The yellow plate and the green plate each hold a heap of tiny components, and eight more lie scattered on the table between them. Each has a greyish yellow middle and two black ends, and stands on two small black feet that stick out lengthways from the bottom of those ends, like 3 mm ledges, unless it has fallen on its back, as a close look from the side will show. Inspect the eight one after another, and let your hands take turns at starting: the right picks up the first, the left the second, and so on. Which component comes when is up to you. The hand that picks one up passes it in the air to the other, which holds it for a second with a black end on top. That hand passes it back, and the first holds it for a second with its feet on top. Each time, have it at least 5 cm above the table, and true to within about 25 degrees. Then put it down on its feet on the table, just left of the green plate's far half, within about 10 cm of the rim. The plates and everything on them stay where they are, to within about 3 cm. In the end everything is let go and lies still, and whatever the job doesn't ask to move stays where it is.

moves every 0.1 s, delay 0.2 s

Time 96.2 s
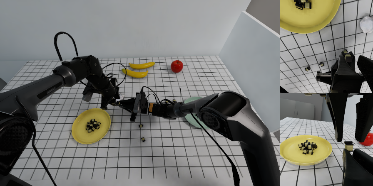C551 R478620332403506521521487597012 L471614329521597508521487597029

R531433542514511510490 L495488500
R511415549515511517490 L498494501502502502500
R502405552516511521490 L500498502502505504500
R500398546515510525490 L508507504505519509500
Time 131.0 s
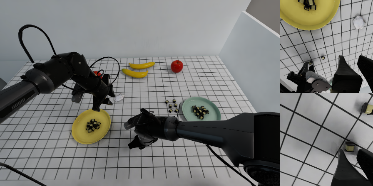C551 R502644294493599512589501546030 L468605323523596519519477595030

R500500500500500500486
R500500500500500500489
R500500500500500500489
R500500500500500500489
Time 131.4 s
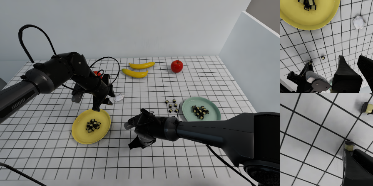C551 R502643294492599513589501546012 L468605323523596519519477595030

R500494500
R500488500
R492474512508494507490
R483460525517487515490
R472462539526479524490
R465471548532473529490
R462478551533471531490
R461479549533471531490
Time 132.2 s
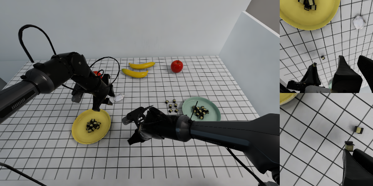C551 R494633306463587533575507565012 L468605323523596519519477595030

R461476546532471531490
R463476542531471531490
R466477536529471533490
R468476532529471534490
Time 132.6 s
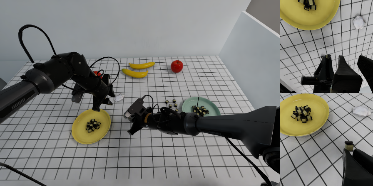C551 R482628321426554539549504587012 L468605323523596519519477595030

R472475527527474534490 L501503503499500501510
R476472523525478532490 L502506506497501501510
R485476515519485524490 L504517513493501502505
R491481509513491515490 L506529517489502503500
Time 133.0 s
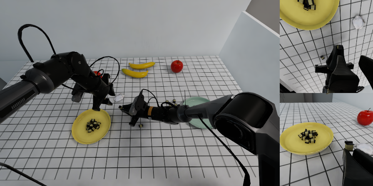C551 R473625329405519525525495597012 L469604325523595519519476595039

R496486505508496508490 L506535514491501503500
R498489504505498504490 L506536508494501502500
R499491504504499503490 L504526503
R500492505503500502490 L504519502
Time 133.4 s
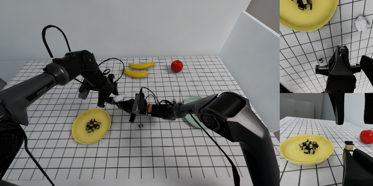C551 R471622330402506519518489598012 L470613329521597509520486597040

R500492505503501502490 L503513500
R500494504 L503510499
R500495503 L503509498
R500496502 L503509498
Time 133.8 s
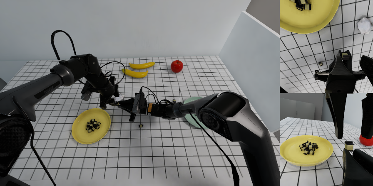C551 R471621331402505518517487598012 L470615330520597510519486597040

R500498502 L503509498
R500498502 L503507498
R500498501 L502504499
L501502500
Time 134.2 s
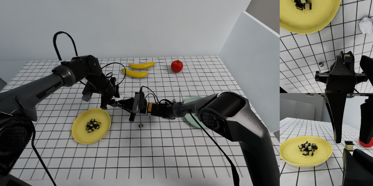C551 R471620331402504519518487597012 L471617330520598509520487597040

hold
hold
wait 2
L500500500500500500460
L500500500500500500460
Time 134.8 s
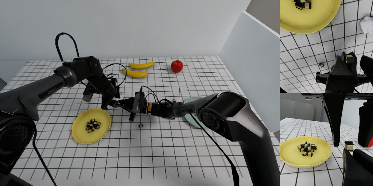C551 R471620331402504519518487597012 L471617330520598509520487597032

L500500500500500500476
L500500500500500500489
L500500500500500500489
L500500500500500500489
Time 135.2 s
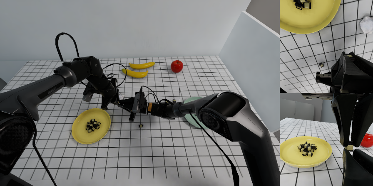C551 R471620331402504519518487597017 L471617330520598509520487597012

R500500500500499500540
R500500500500500500540
R500500500500500500530
R500500499500499500510
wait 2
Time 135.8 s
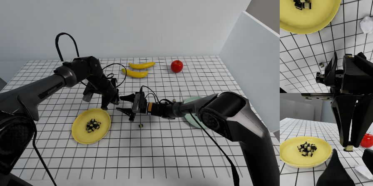C551 R471620331402504519518487597051 L471617330520598509520487597012

hold
hold
hold
hold
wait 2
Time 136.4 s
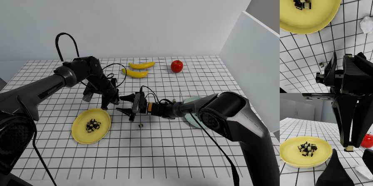C551 R471620331402504519518486597052 L471617330520598509520487597012

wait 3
R500501500500500500460
R500501500500500500460
R500501500499500500464
R500501501499500500483
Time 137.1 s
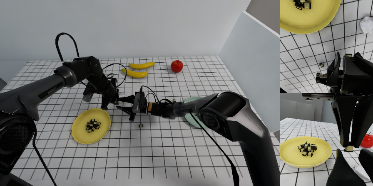C551 R471620331402503518518486597015 L471617330520598509520487597012

R500501501500501500489
R500501500500501500489
R500501500500500500489
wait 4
L500500500500500500519
L500500500500500500519
L499500500500500500513
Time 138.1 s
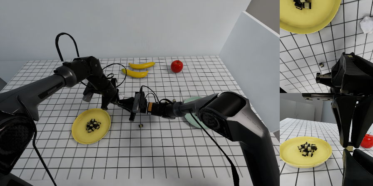C551 R471620331402503518518486597012 L471617330520598509520487597017

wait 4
R506500500500501499490 L498492499
R512500500 L497485498
R536493503502503497490 L496479498
R557484506505505495490 L495475498
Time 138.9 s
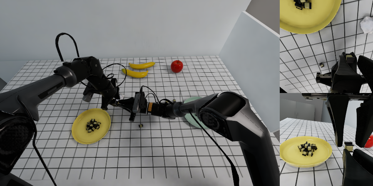C551 R472621331402504519518487597012 L471617329520598508520487597030

R548457524510509502490 L495479499
R529434541514511510490 L495486499
R510417547515511517490 L497492499502503501500
R501406549515511521490 L499495499503507502500
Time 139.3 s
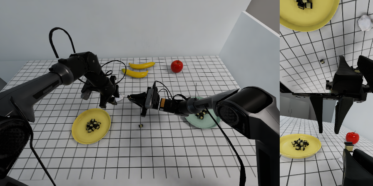C551 R487610339404501528528480594012 L471613329521597508521487597030

R499400543514510524490 L506502495506524504500
R500398538512508526490 L511508492509539506500
R502396528511506528490 L517515487512554508500
R503396521510504528490 L519518488514561509500
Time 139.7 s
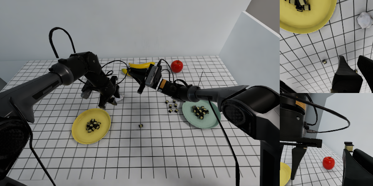C551 R487579356412471537545473585012 L473614327520598507540485590030

R507399510509502529490 L521520487514564509500
R510400504509500530490 L521520487514566509500
R517402495509498531490 L521522487513566509500
R523403489509496531490 L520523487512566509500
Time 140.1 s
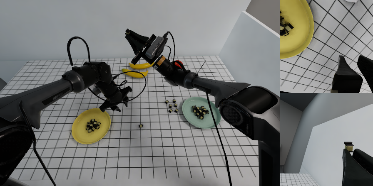C551 R490538361432435533557480579012 L481621322518598508593481531030

R530407480508493532490 L520522487512566508500
R535410474509492532490 L520522486511567508500
R541417468509489532490 L520521486511567507500
R545422463510488532490 L520521485511566507500
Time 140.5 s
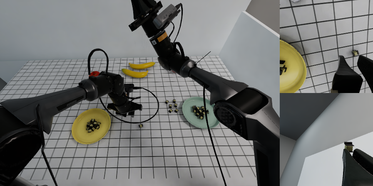C551 R501505355460411520558491581012 L488629317515599506589489456030

R543437464508487528490 L517518487509559506500
R539450466507487524490 L515516489508551506500
R525471479504491515490 L509510494506534504500
R514484489502494509490 L505506498504521502500
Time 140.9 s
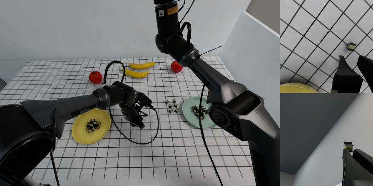C551 R516483342490401505549499587012 L495635312514599505545498411030

R503496498499497503490 L501503501503510501500
R497501503498498500490 L500501501502505501500
R494502504498498499490
R494501503498498499490
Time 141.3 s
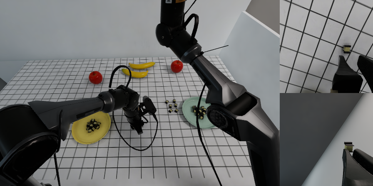C551 R520480339496400502547500588012 L495636312513599505534500406030

R494501503498498499490
R494502504497499498490
R495501504497499498490
R496501504
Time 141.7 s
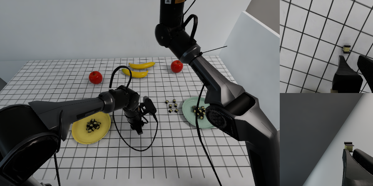C551 R519480339497400502546500589012 L495636312513599506533501406030

hold
R500498499
R501498498
R501498498
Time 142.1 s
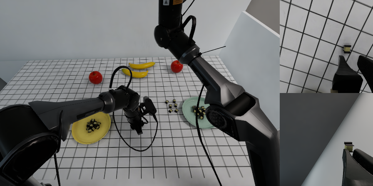C551 R518481341495400504545501589012 L495636312513599506533502406030

hold
hold
hold
hold
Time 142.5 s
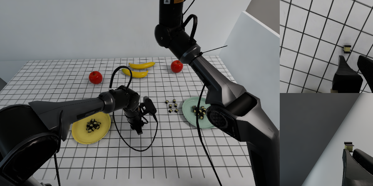C551 R518481340495400504545501589012 L495636312513599506533502406030

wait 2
R497501505498500498490
R494501509495499496490
R482507529482497488490
R472514545470495481490
R467534554459493476490
R467552555452493473490
R475573544451494474490
